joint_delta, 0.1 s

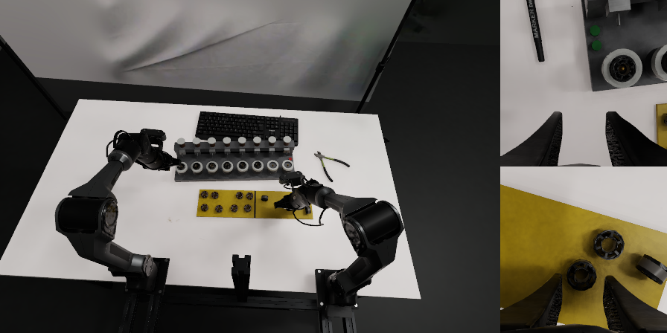R joints 29 98 -40 -10 24 19, 274 -170 44, 26 7 -96, 29 -96 1, 33. L joints 0 92 -60 -2 50 3, 339 301 139, 25 -1 -97, -4 -100 0, 33. Camera -131 -20 983, 50 1 -86, 6 -100 2

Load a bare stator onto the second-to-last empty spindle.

R501511498494491511504 L500500500500500500499
